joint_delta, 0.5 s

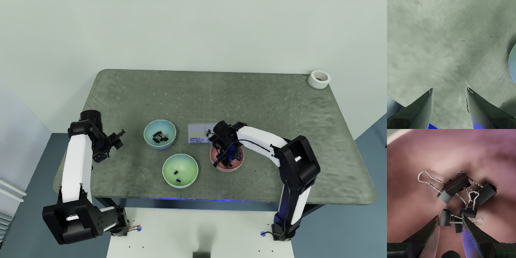R joints 36 105 71 -54 1 -5, 275 -112 33, 0 0 -100, 65 -76 0, 22. L joints 13 69 64 -69 4 -29, 238 345 163, 24 0 -97, 65 -74 16, 35. Camera -162 34 922, 56 0 -83, 2 -100 1

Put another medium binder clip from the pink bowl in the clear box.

R498482559423500471510 L500500500500500500499
